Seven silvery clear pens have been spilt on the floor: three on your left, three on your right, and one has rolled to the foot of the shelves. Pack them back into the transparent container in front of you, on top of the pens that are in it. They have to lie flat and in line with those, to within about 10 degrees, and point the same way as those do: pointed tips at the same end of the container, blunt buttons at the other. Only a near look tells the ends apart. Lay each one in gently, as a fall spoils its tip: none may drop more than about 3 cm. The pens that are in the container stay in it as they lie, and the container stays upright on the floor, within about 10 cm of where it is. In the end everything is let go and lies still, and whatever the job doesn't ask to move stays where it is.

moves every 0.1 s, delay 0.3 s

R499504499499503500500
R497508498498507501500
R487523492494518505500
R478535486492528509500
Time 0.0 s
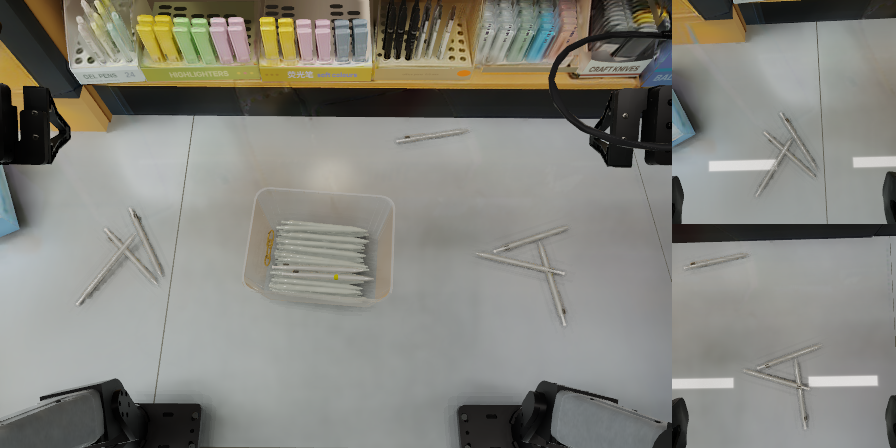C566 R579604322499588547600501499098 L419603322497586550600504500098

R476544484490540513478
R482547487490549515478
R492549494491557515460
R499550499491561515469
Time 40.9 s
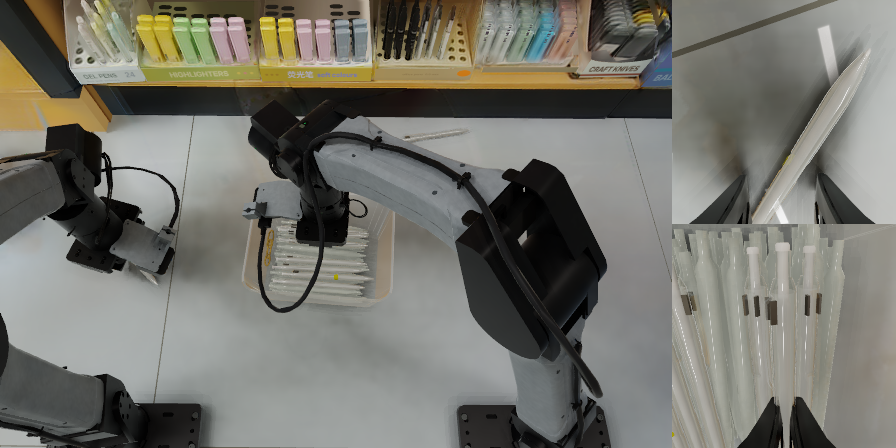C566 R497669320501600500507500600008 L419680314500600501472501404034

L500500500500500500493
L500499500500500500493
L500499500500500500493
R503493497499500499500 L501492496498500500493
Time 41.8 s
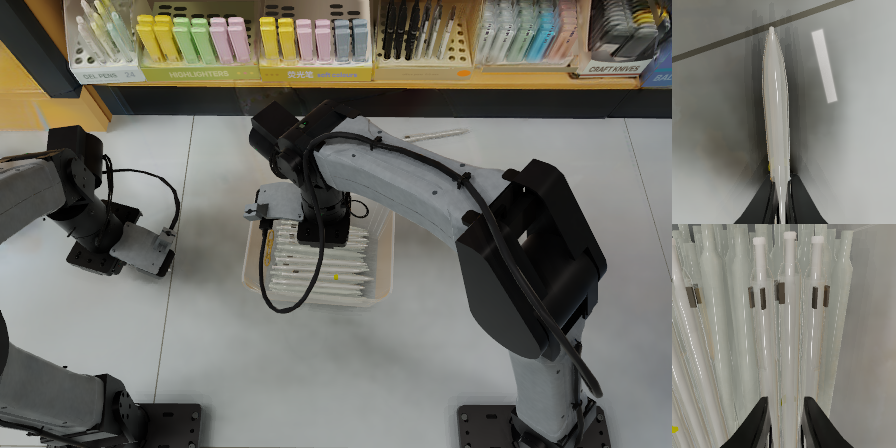C566 R498668319503600498507502600017 L420680312501600497473497404008

R554439551516498504500 L533435492499506500493
R558452557521493504500 L550448492498507500493
R558469557524487503500 L564469491498504500493
R555480560525484502500 L568482493499498500493
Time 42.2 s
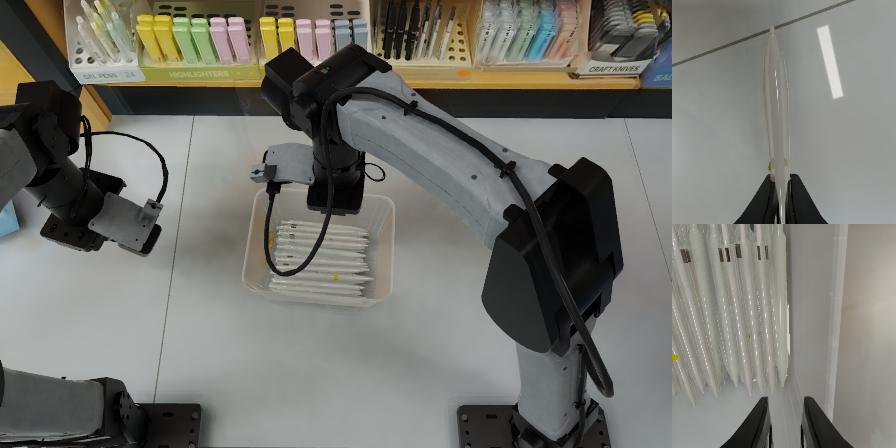C566 R503652328499600502511498599017 L422659316501600501470501405008

R554497564527482500500 L568490494500492500493
R553508568529481500500 L568493497500488500493
R552522564528481498500 L568495500500485500493
R550528561527481497500 L568496500500483500493
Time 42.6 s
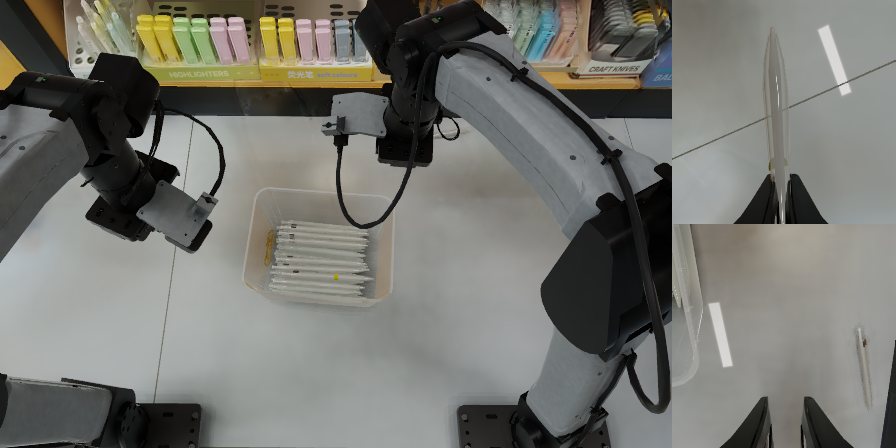C566 R523646344495598518505483598017 L444650314500600500459500409007

R534519547522484498500 L569496500501480500493
R521509535517487498500 L569495500501479500493
R506498525512491499500 L567495501501477500493
R498496515507493500500 L565496502501476500493
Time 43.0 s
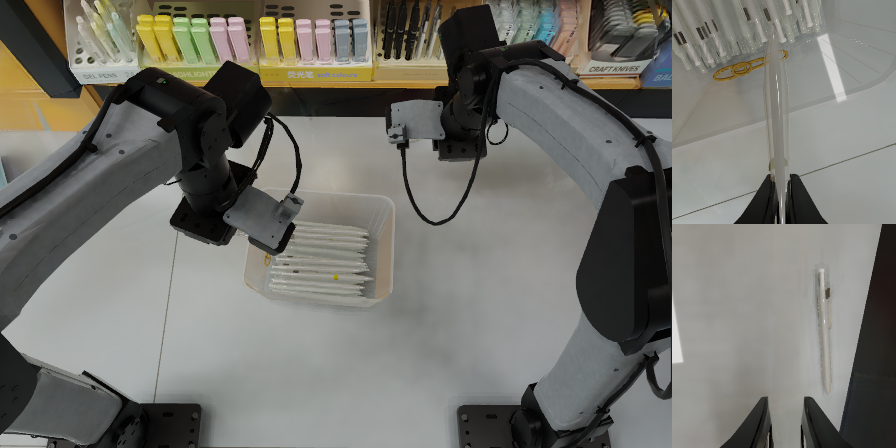C566 R544660357495595531492468594017 L468650313500600499465499406007

R499496509505496500500 L547496502501479500493
R500496506503498500500 L530496502501483500493
R500496505503499500500 L511496501500489500493
R501496505 L502495503501493500493
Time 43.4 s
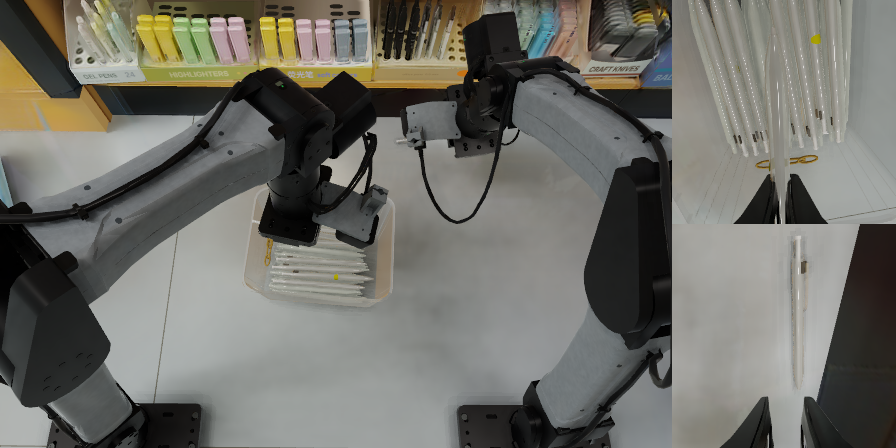C566 R547662362493592539484460590017 L492650313500600500480500402007

R501496505 L500496503501496500493
R501496505 L501496504
R500496504 L501496504
R500497503 L501496504
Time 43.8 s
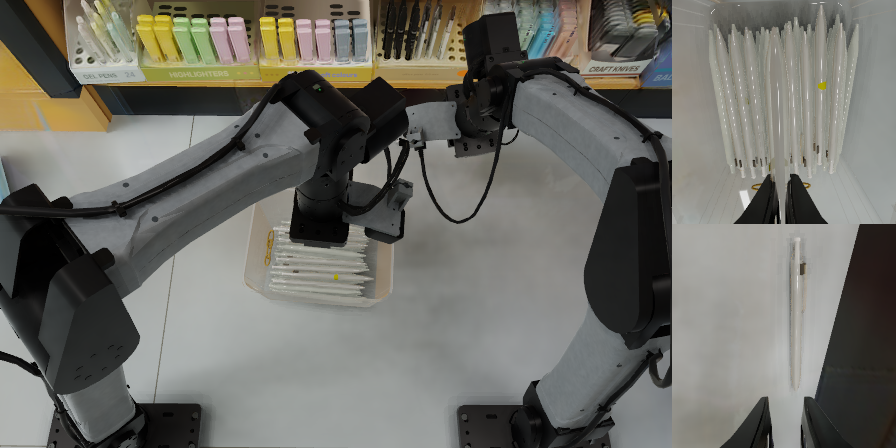C566 R547662363493591540483459590017 L497650312499600500491500400007

R500498502 L501497504
R500498501 L500499503
R500498501 L500500502
L499500502
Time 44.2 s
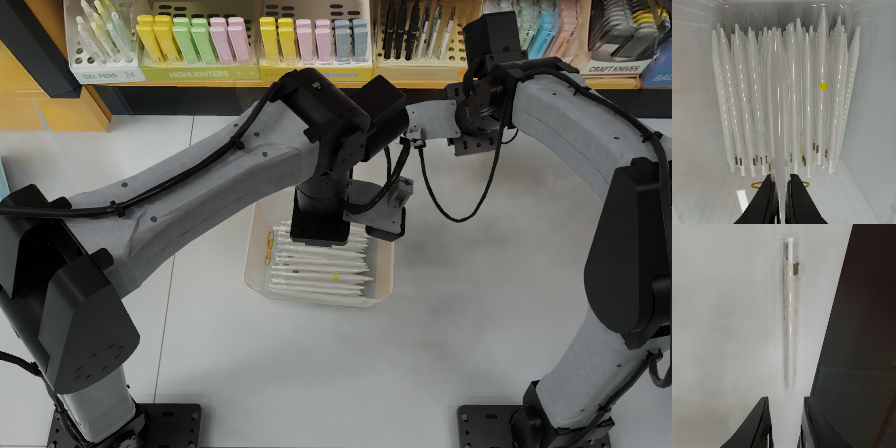C566 R547662364492591541482458589017 L497649312500600500492500400007

L499500502
hold
hold
hold
hold
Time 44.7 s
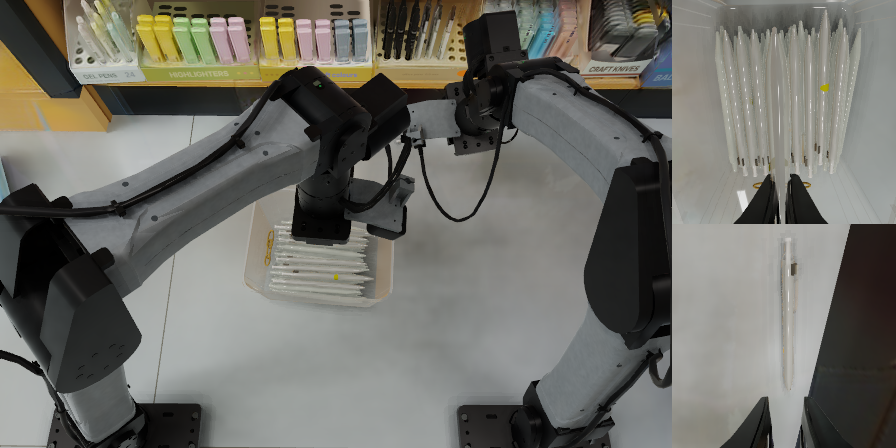C566 R547662364492591542482458589017 L497649313500600500492500400008

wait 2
R497506508502500501500 L502509505501500499493
R494513515505501501500 L505518509502500497493
R491530521505501501500 L505535509
R490547523504502501500 L503549507
R490549516 L502545503500501500493
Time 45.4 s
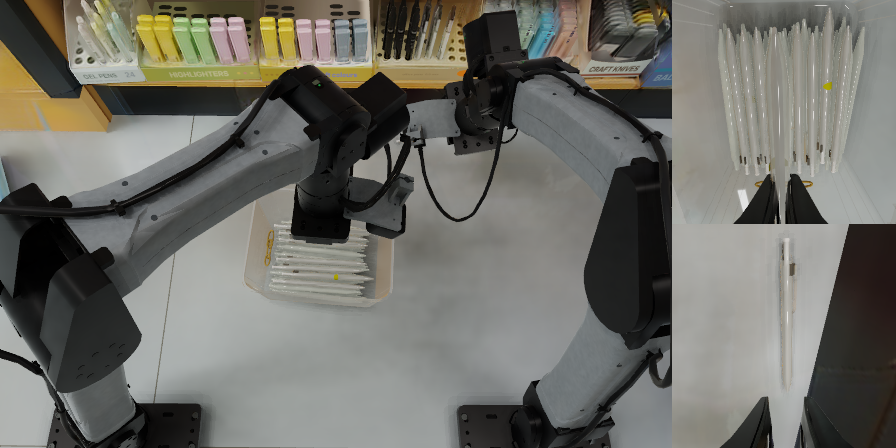C566 R547662365492590543482457588017 L497649314500600501493501400008

R492541510500502500500 L503535502
R495522507 L504521502501502499493
R497512506501502500500 L502515500
R498510505 L502513500
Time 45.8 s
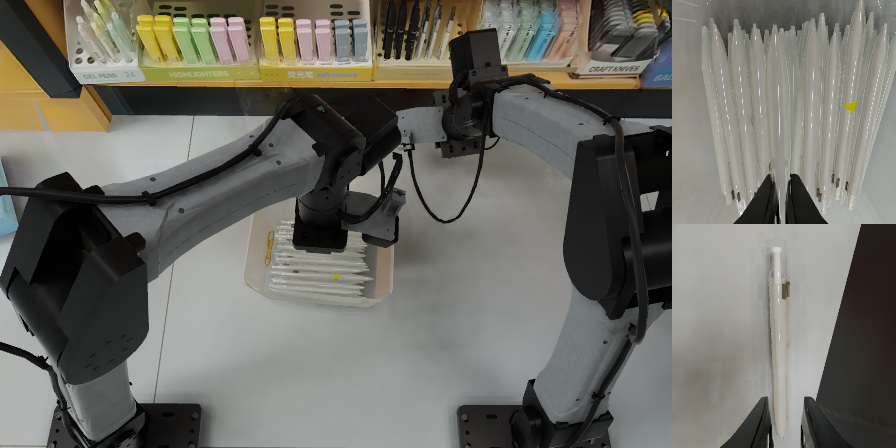C566 R545674370491589544483455588017 L496662314499600500494500400008

R498513503 L501514499
R497514503 L500513498
R497512504 L499513497
R497509505 L498510496
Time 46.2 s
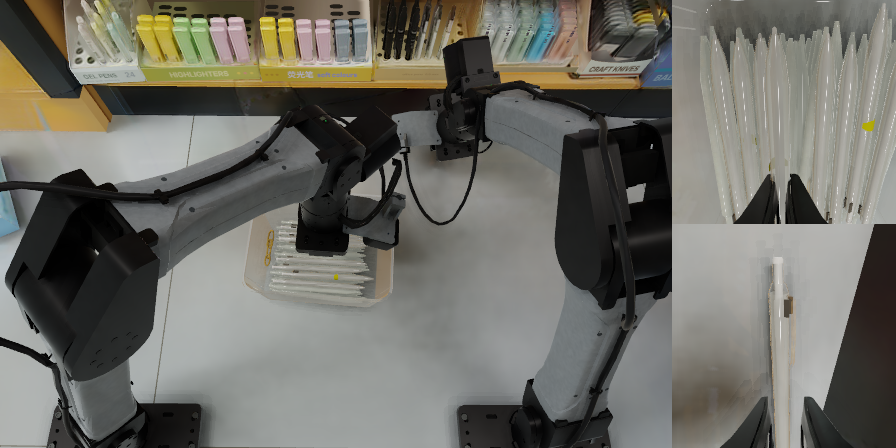C566 R544677371491589545483454587017 L497665315500600501494501400008

R497508505 L499508497
R498506505 L499506497
R498505504 L499506497
R498504504 L499506497
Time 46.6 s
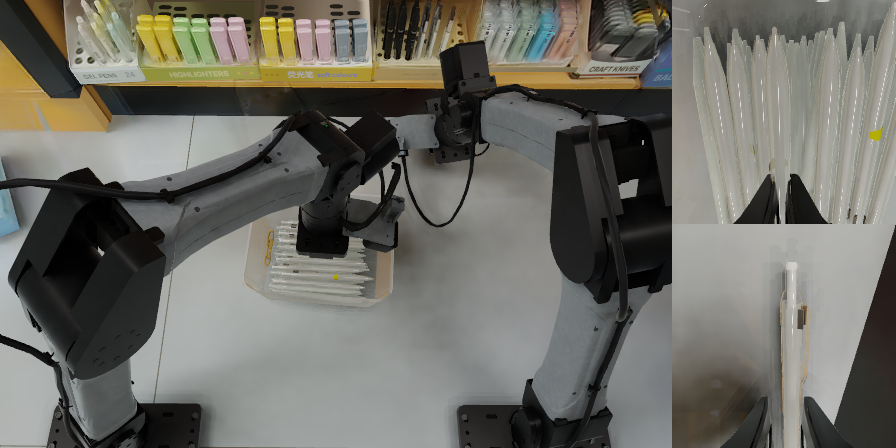C566 R544680371491589544483455588017 L497667315500600501494501400008

R498504504 L499506497
R498504504 L499504497
R499504503 L500503498
R500504500
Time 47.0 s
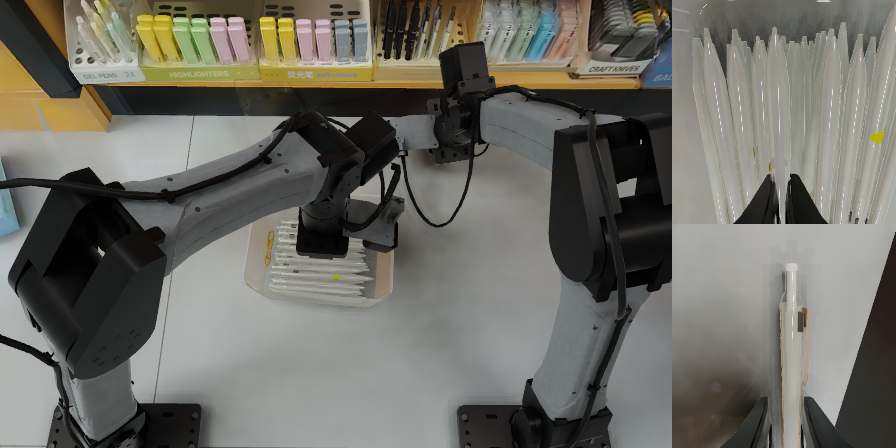C566 R543680372491589544483455587017 L497667315500600501494501400008

R501504499
R501504498
R501504498
R501504497
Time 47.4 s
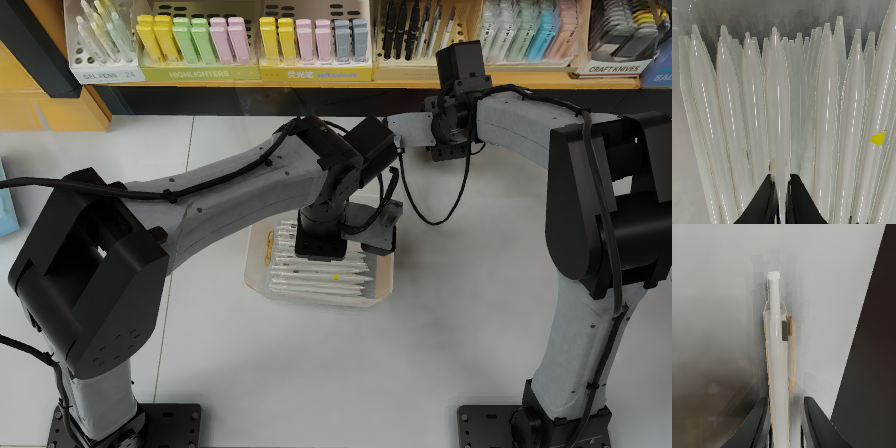C566 R543680373491589546484453587017 L497669315500600501493501400008

R501504497
R501504497
R501504497
R501504497
R501504497499500499483 L500499500500499500514
R501504497499500499483 L500499500500499500510
R501502498499500500493 L500499500500499500508
R500502497499499500493
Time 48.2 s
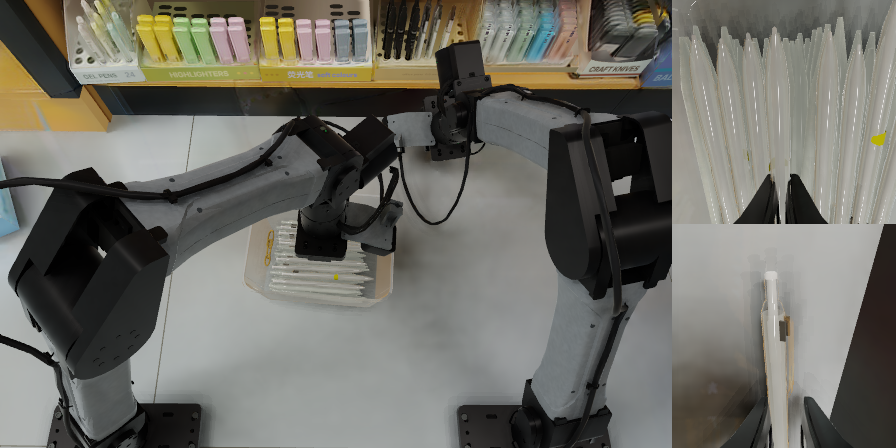C566 R543680373492588546484453587013 L497669315500600501492501400008

R500502497499499500493
R501502497
R501502497
R501496491498499499493 L497492497498500501500
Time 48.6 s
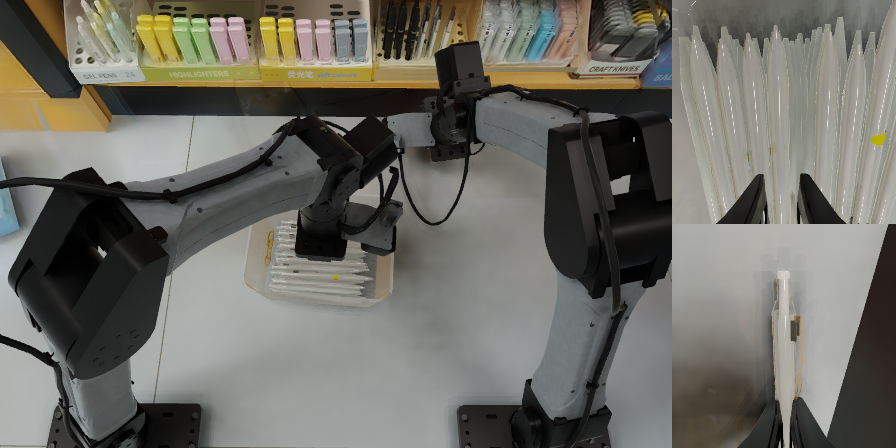C566 R543680373492589546484453587007 L497669315500600501492501400018

R502491485496499499493 L494486495497500502500
R502470475495499499493 L488464494497498502500
R502449467494499498493 L485443496498497501500
R493428458494498498493 L465426498501491497500
R483412457496497498493 L444417499504485493500
R468414453493502497493 L424426497505479490507
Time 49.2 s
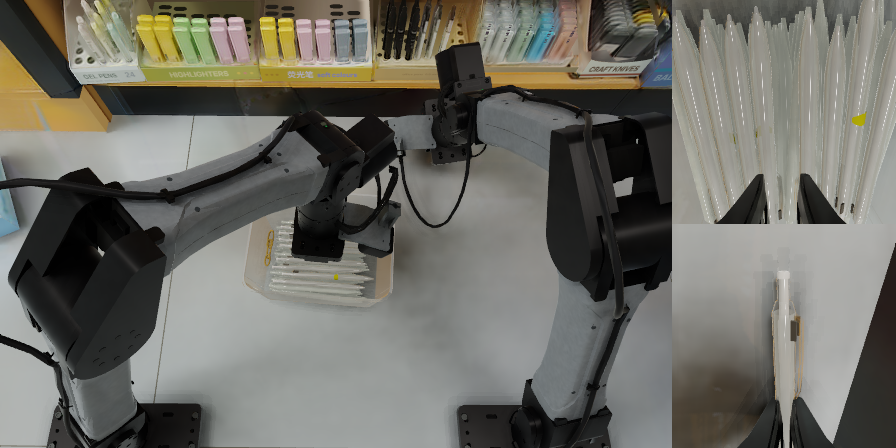C566 R543680369493591542484458589007 L495665313496600498493497400018

R460421449489507497493 L418441495506476488508
R455445443484512497493 L417469491503474488537
R457465437481516497493 L421488491501473487533
R460479435478518498493 L426498493501473486540
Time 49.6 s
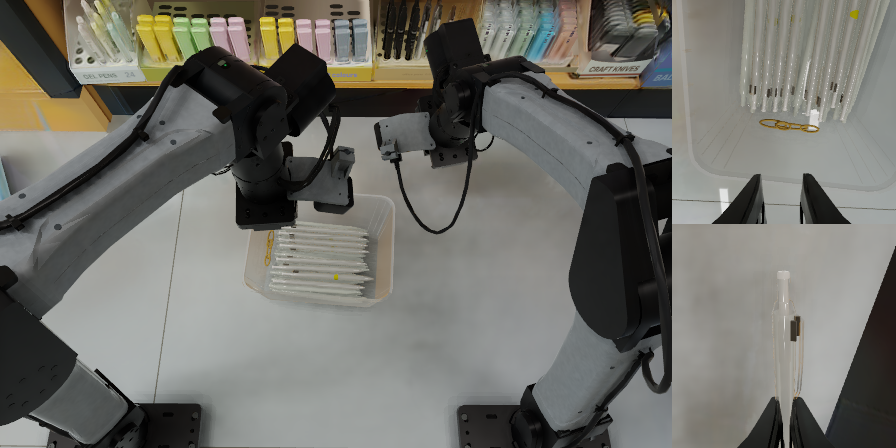C566 R536661356495595532479468592007 L478641316505600505511505401022

R459487438477519498493 L431499496502473485533
R457489442481518499493 L453497499503481488529
R453488443485518501493 L472495501504489491513
R453487444492516503493 L493496501503498494505
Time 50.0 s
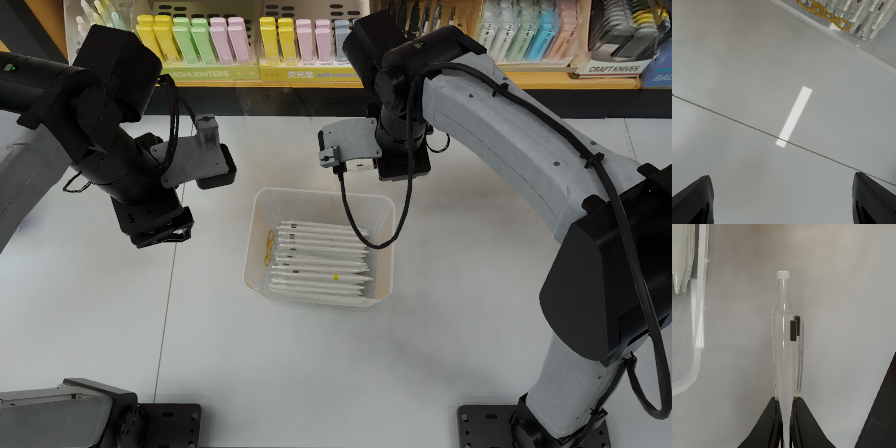C566 R518651339500599515485485598007 L448637313512599509547502412077

R453487448497515504493 L501496500503502496500
R465487463500513504493 L503496501503502497500
R477487475501512504493 L503496501503502497500
R490487490501510504493 L503496501503502497500
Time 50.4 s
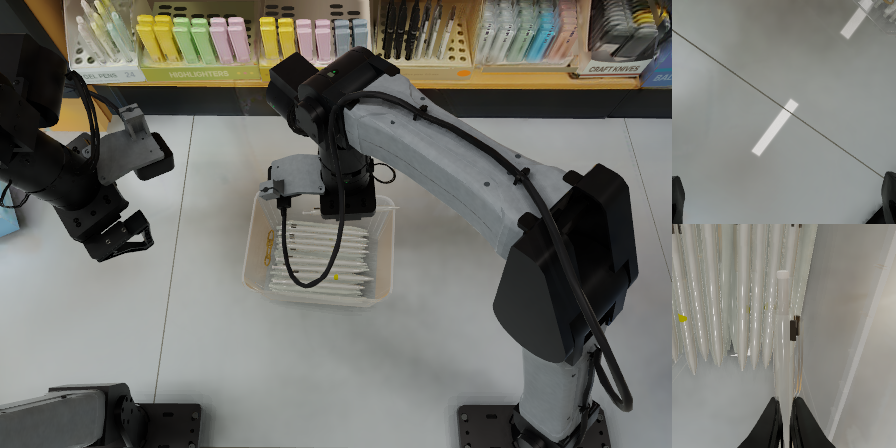C566 R503652321504600500496500600007 L437637313517598512561499421097

R497487498501508504493 L502496501503502498500
R498487500501505504493 L502497501503501498500
R498487500501503504493 L501498501
R498487500501502504493
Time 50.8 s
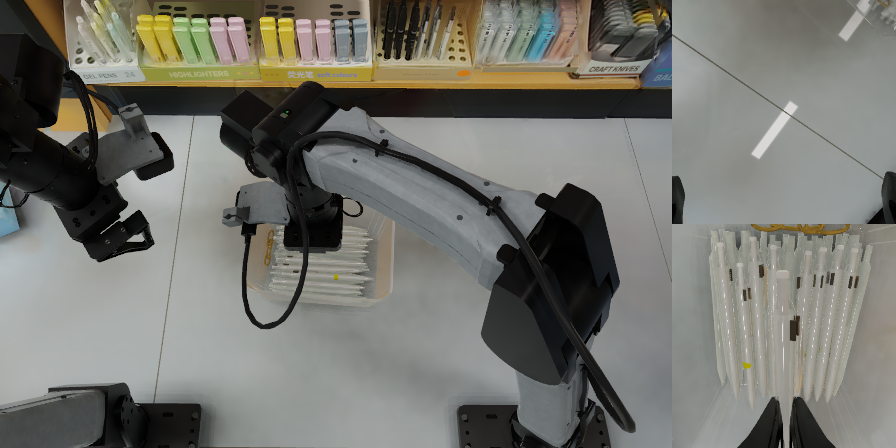C566 R495652312504600499503501600007 L437637313518598512560499420097

R498487500501502504493
R498487500501502504493
R498488501501501504493
R498488502502500504493
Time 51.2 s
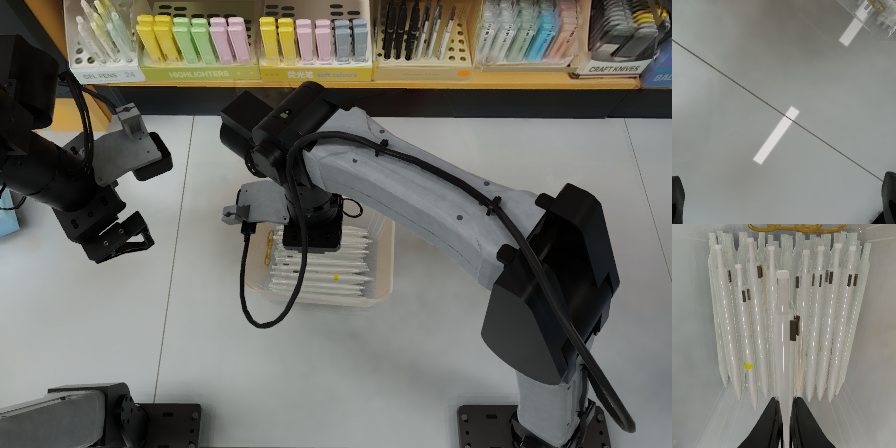C566 R495652312504600499505501600007 L437636313520597514559499420097

R498489502502500503493
R498492502
R498496501
hold
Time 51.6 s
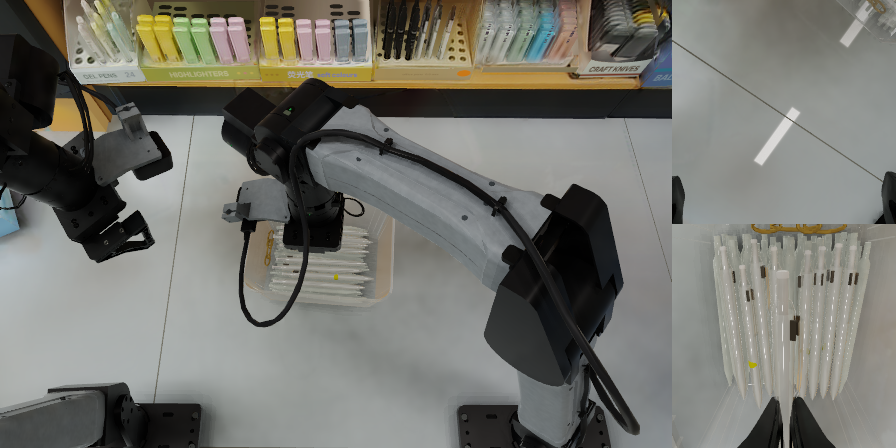C566 R495651312502600499507501600007 L437636313520597514559500420097

R501502499
R500502500
R500502500
R500502500
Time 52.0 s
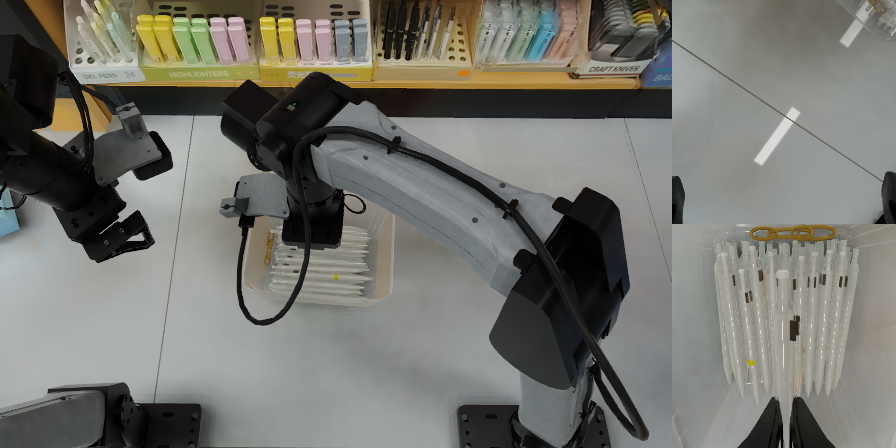C566 R494649312500600500507500600007 L437636313520597514559500420097

R500502500
R500502500
R500502500
hold
R500502500
R498511503501500501493
R495520507502500502493
R495537507
R496547506
R498544504
R499535504501500501493
R498524505501500501493
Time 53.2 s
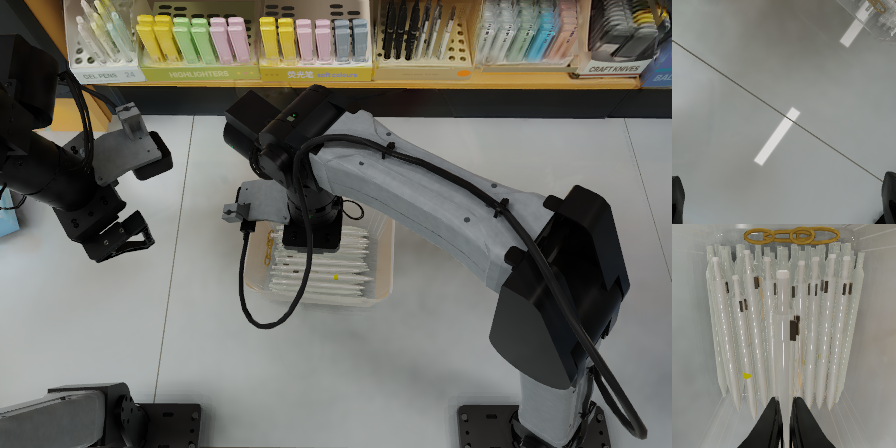C566 R494655312500600500507500600007 L437636313520597514559500420097

R499519504500500500493
R500519502
R501521501
R502520500
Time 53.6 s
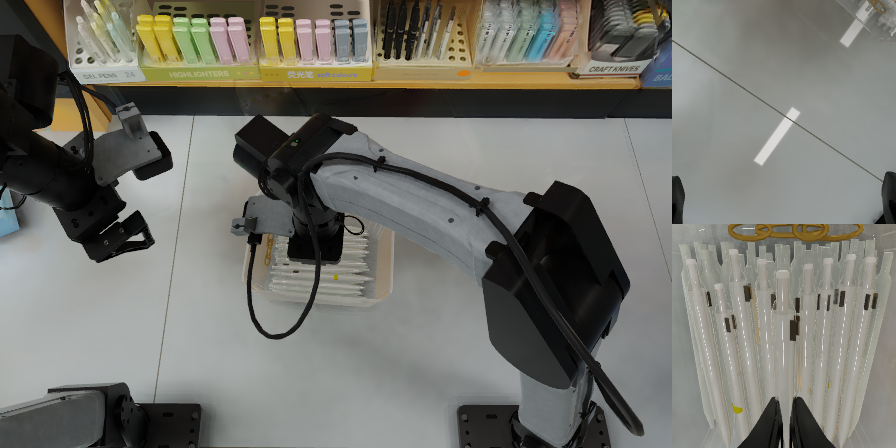C566 R494663313499600501507499600007 L437636313520597514559500420097

R502518499
R502515499
R502513499
R502513499
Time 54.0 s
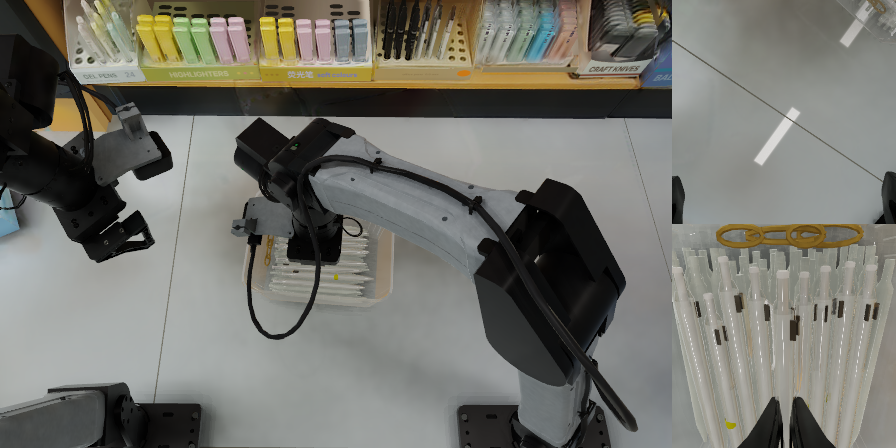C566 R494665313499600501507499600007 L437636313520597514559500420097

R503513499
R503511499
R502506500
hold
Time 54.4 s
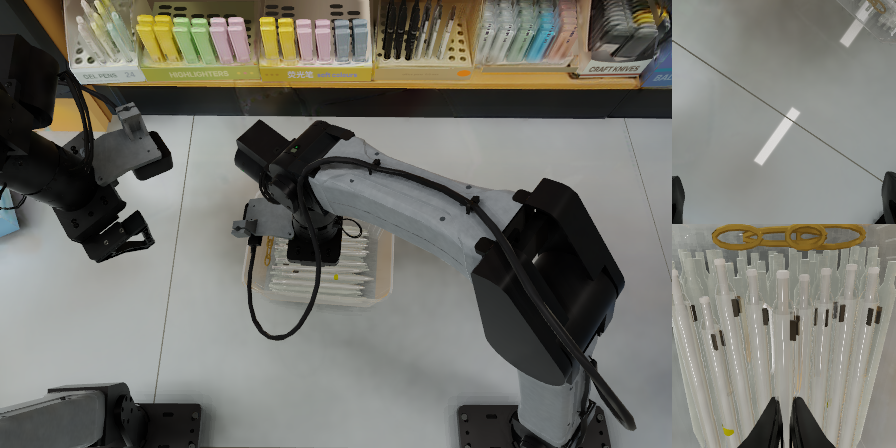C566 R494667313499600501507499600007 L437636313520597514559500420097

hold
hold
hold
R500499499500500500514
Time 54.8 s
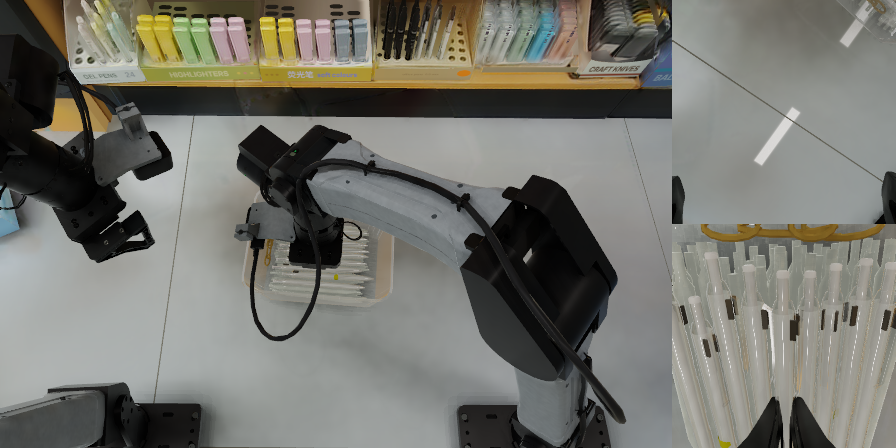C566 R495669313500600500507500600007 L437636313520597514559500420097

R500500499500500500510
R500500499500500500507
hold
hold
hold
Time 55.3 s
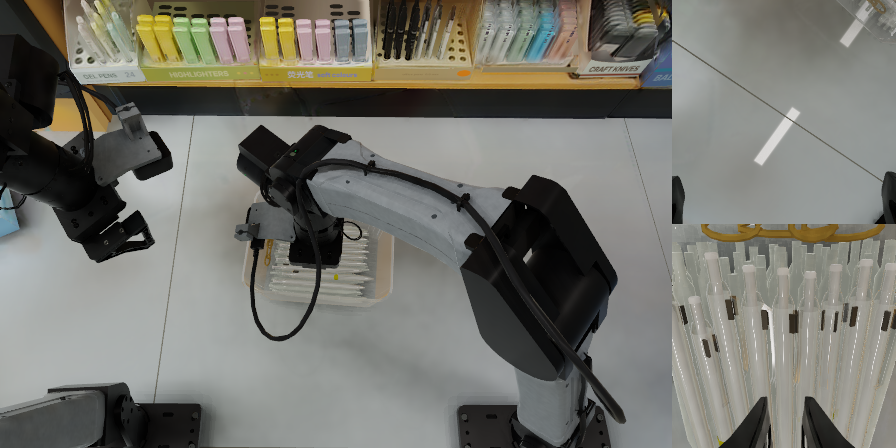C566 R495669313500600500507500600018 L437636313520597514559500420097

hold
R503492498499500499500
R506485496498500497500
R512463495498501497500
R516442497499502498500
R535425501502508503500
R555415502505513506500
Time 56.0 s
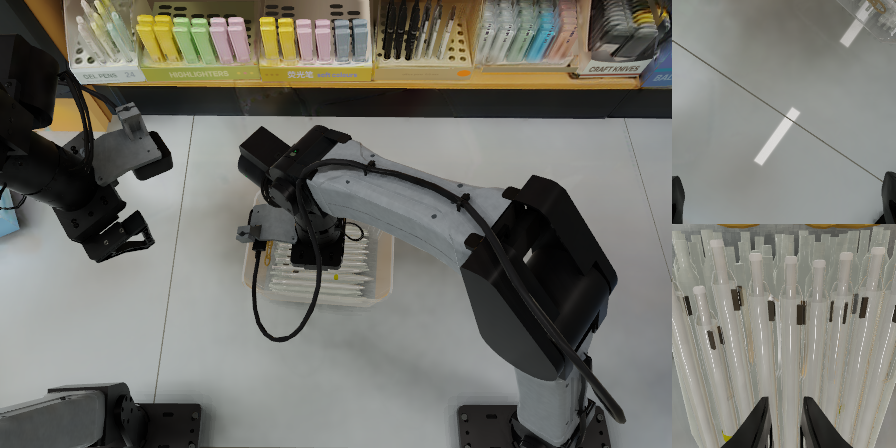C566 R496668312502600498507502600017 L437636313520597514559500420097

R574423501507519509508
R580440499507521511508
R582468495504523511537
R578486497503524512533
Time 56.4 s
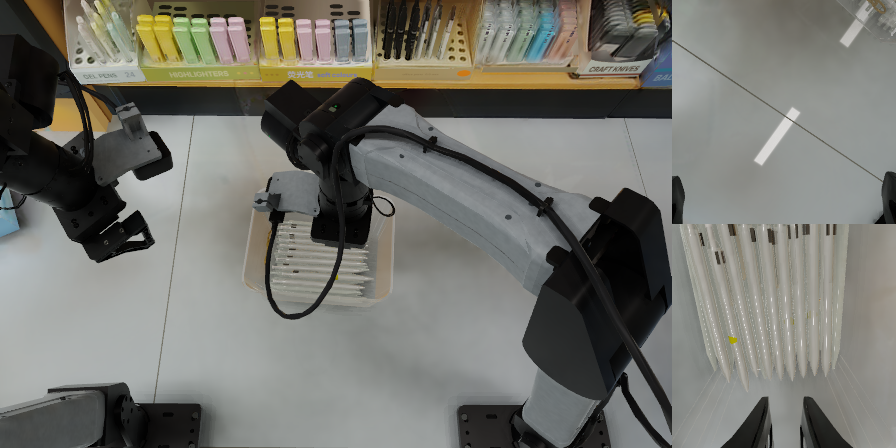C566 R506648315498600502517498599019 L437636313520597514559500420097

R573496498502526512540
R568496501504526513534
R547494502505519510530
R528494502505511507513
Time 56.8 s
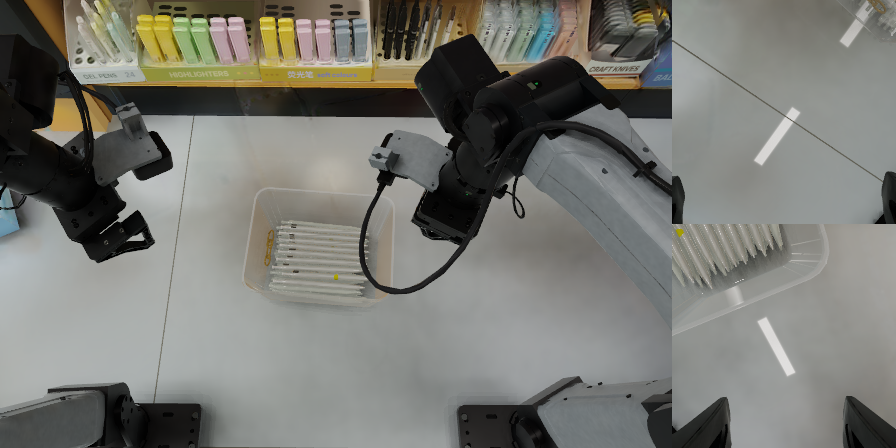C566 R536638314489599509546497589062 L437636313520597514559500420097

R506494502504502505500
R499496502503500504500
R497495502503499503500
R498496502503499502500
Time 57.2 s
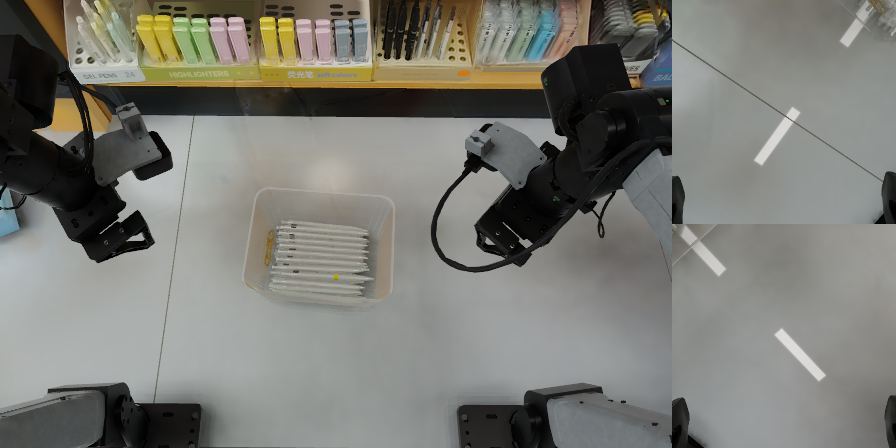C566 R554638314485598513566500575097 L437636313520597514559500420097

R498495501503499502500
R498495501502500502500
R499496501
R499497501
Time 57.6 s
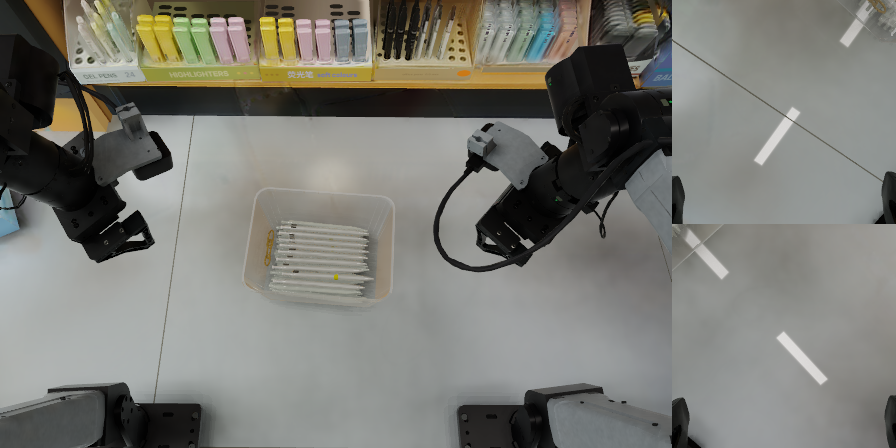C566 R553638314483598514566501575097 L437636313520597514559500420097

R500497501
R499498501
hold
hold
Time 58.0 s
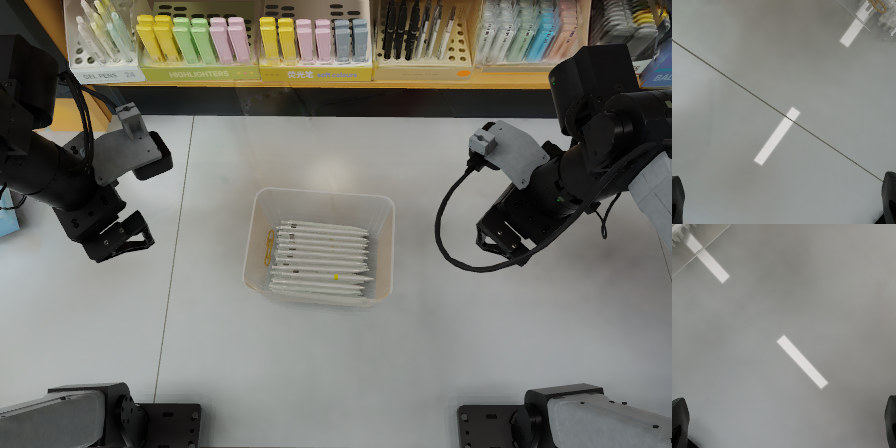C566 R553637314482597515566501575098 L437636313520597514559500420097

hold
hold
hold
hold
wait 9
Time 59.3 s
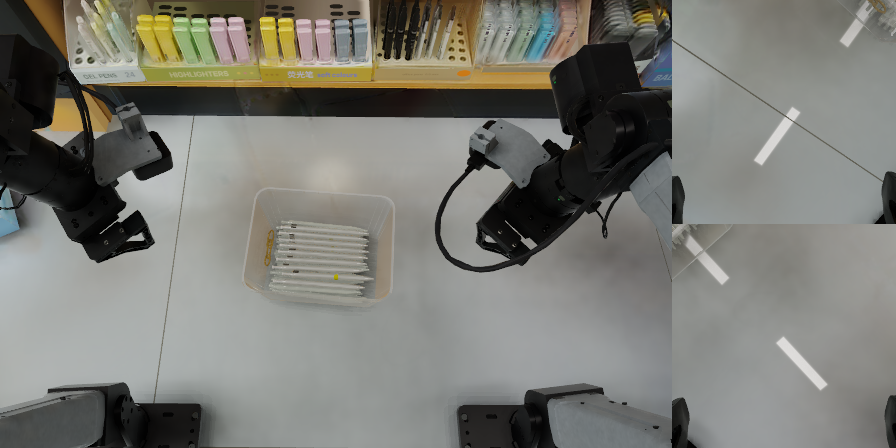C566 R553637314482597515566501575098 L437636313520597514559500420097

hold
hold
hold
hold
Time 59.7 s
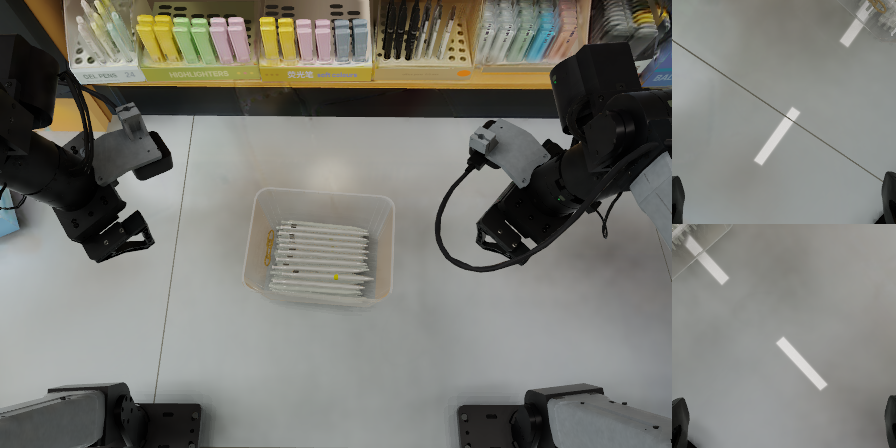C566 R553636314482597515566501575098 L437636313520597514559500420097

done
